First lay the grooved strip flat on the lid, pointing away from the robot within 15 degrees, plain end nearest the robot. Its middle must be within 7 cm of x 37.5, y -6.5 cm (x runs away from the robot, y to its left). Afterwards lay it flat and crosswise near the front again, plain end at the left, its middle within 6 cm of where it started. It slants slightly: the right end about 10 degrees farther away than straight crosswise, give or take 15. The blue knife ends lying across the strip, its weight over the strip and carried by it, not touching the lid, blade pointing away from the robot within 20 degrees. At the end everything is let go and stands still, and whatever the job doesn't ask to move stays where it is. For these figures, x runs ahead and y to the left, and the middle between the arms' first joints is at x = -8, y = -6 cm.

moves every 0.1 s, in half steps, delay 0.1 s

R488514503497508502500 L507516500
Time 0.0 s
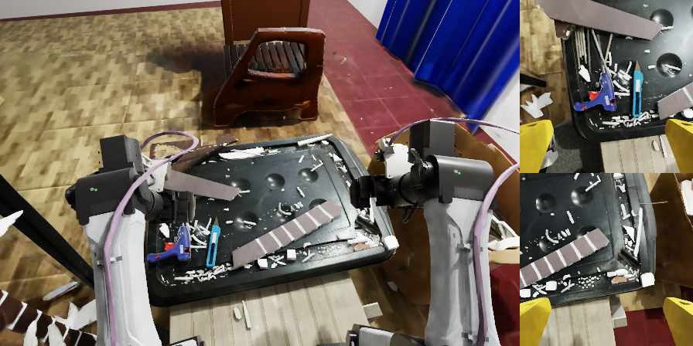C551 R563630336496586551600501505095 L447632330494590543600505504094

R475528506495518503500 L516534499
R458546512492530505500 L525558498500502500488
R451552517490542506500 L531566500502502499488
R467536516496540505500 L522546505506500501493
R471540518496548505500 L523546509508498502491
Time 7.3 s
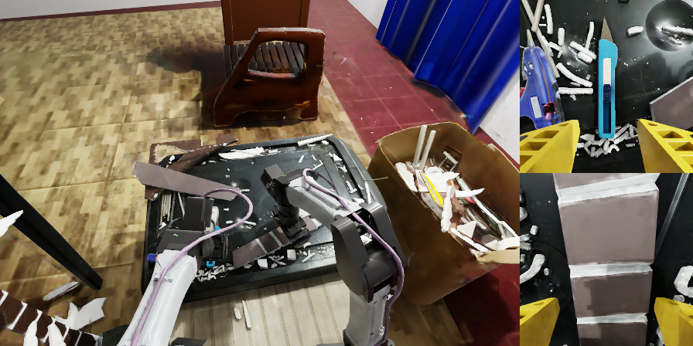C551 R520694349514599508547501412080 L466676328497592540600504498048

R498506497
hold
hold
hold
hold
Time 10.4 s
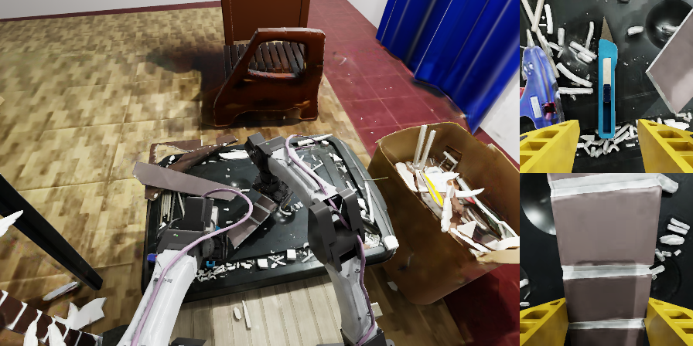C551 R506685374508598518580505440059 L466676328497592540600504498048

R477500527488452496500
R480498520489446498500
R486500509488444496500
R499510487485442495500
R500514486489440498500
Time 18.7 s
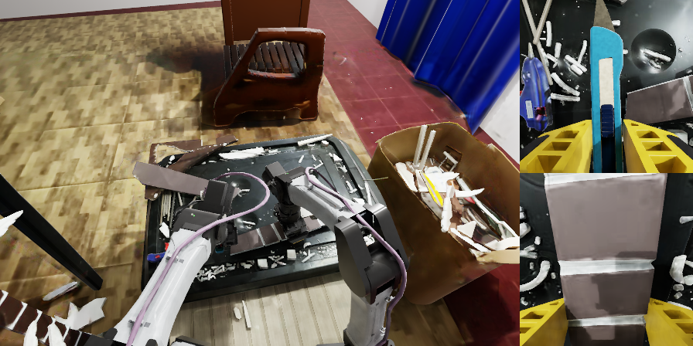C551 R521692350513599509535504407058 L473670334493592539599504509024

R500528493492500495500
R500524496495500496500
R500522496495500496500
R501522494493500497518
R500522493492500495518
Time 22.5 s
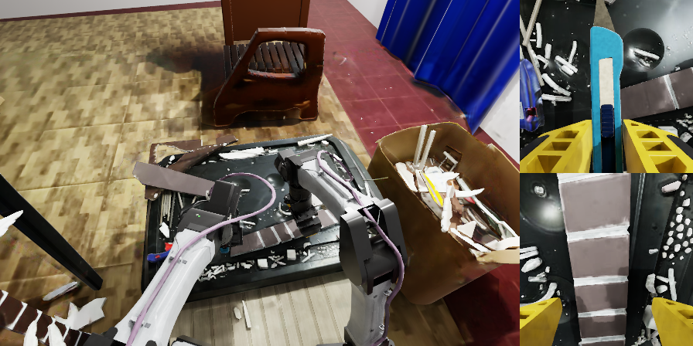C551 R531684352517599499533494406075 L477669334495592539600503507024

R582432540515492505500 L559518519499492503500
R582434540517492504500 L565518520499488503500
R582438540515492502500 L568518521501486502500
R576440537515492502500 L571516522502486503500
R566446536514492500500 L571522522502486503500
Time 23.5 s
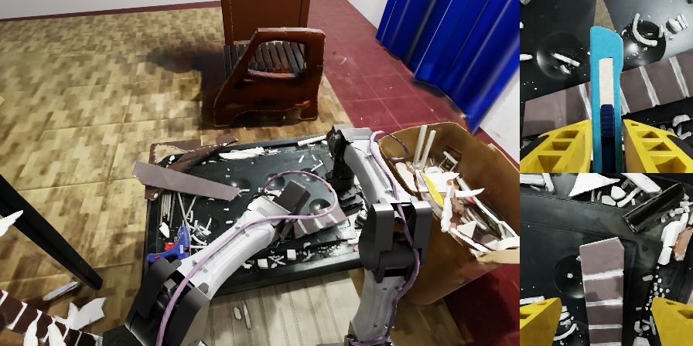C551 R557674362514599502534497406075 L509675339495592539600502507024

R522474519512496500500 L508554509502490506500
R513476518512498500500 L499554506500492507500
R511478514512498500500 L492556503498492508500
R511478514512498500500 L485558498496494509500
R511478514512500500500 L483554496496496509500
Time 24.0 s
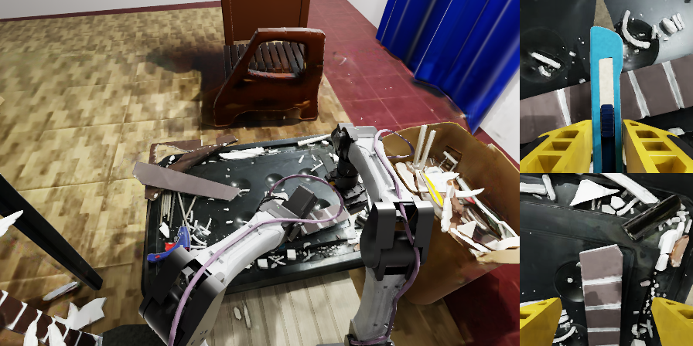C551 R559674362514599501535496406075 L513681341496591540599500510024

R511478514512500500500 L482550495496496509500
R509478514512500500500 L482548495496496509500
R504480514512500500500 L482548495495496510500
R502482511509500499500 L481548493495496510500
R501484509507500500500 L481544493495496510500
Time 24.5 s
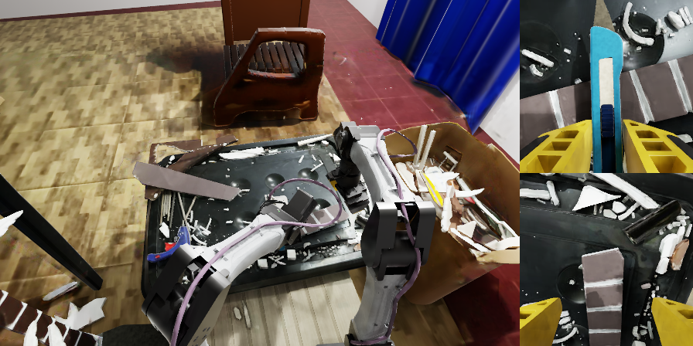C551 R560673363514599503535498406075 L514685342496591541599499511024

R500486504506500498500 L480540491495496510500
R501490502 L480536491495496510500
R502492499 L479534490495496510500
R501496497 L479536490495496510500
L479530490495496510500
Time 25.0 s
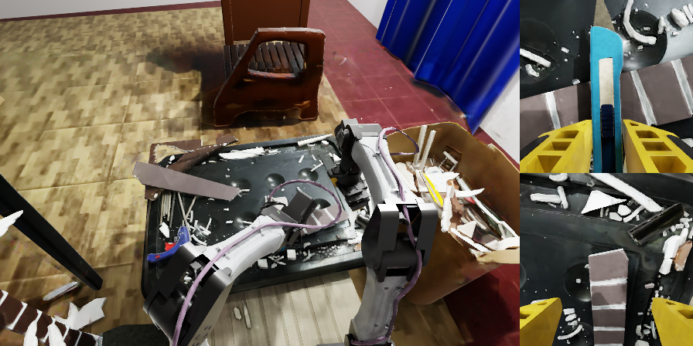C551 R560671364514599506535501406075 L513687342495591541599500511024

L487518494497498507500
L493504500
hold
hold
hold
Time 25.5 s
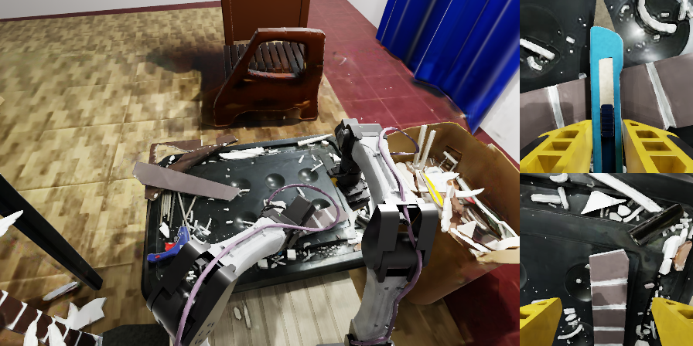C551 R560671364514599507535501406075 L511690341492592539599504512024

hold
hold
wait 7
L502498499498500501522
L502498499498500501522
L502498499500500500515
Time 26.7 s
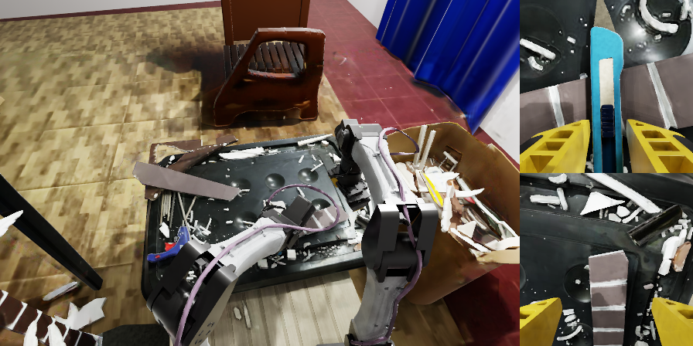C551 R560671364515599506535501406075 L511690341491592539599504512037

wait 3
L503484501
L503470501
L501440497
L499412498
L495392492
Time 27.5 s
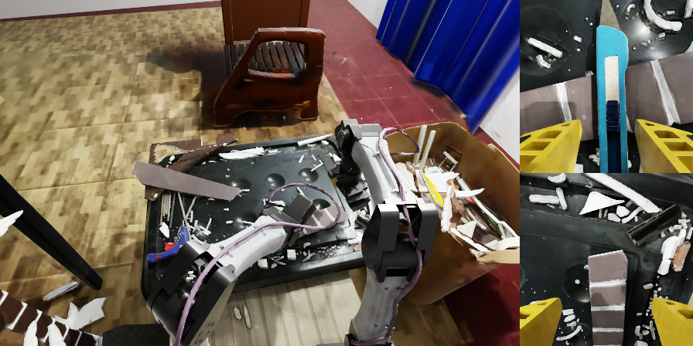C551 R560671364515599506535500406075 L510687340489592537599507512045

L488384484
L481402474
L476420470
L479444475
L484456479
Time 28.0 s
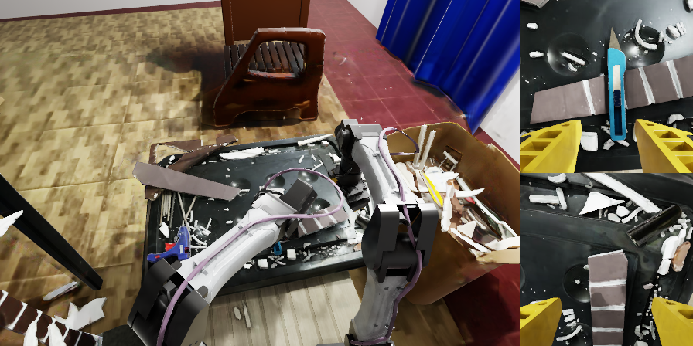C551 R560671364515599506535500406075 L508670337491592539599505512045

L492468488
L498474494
L503476501
L505476504504500495500
L506480506504500495500
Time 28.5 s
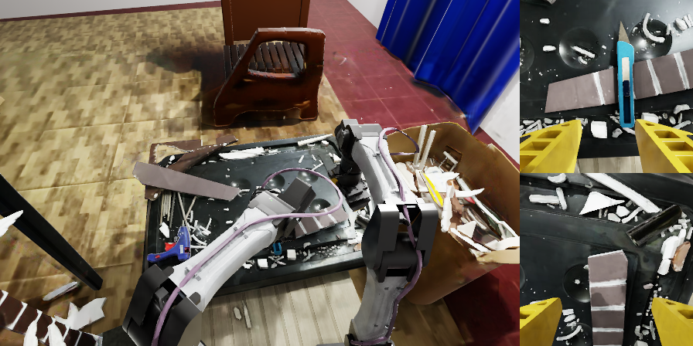C551 R560671364515599506535500406075 L506667335489592537599507512045

L504488502
hold
hold
hold
hold
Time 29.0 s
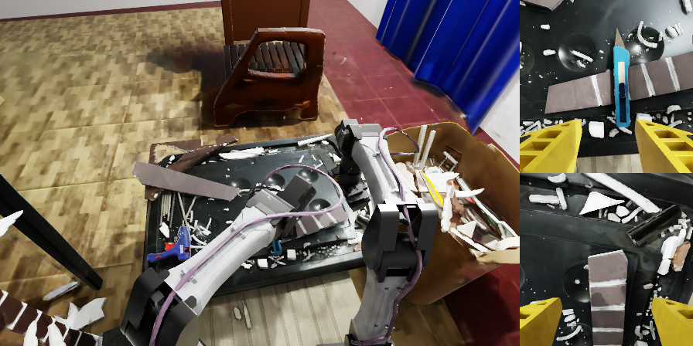C551 R560671364515599506535500406075 L507665335491592539599505512045

hold
hold
hold
hold
hold
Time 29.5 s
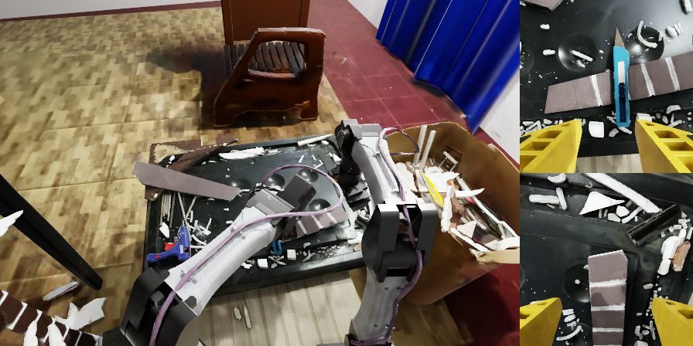C551 R560671364515599506535500406075 L507665335491592539599505512045

hold
hold
hold
hold
hold
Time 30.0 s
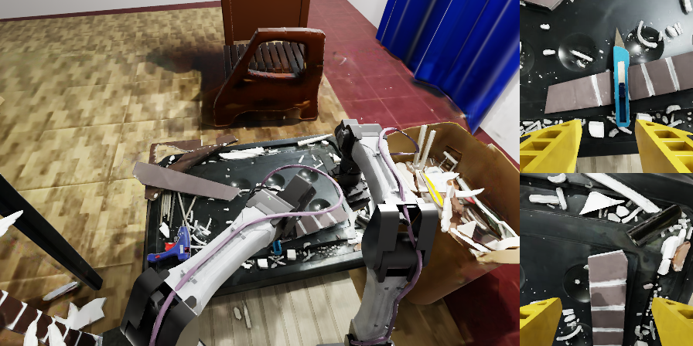C551 R560671364515599506535500406075 L507665335491592539599505512045

done
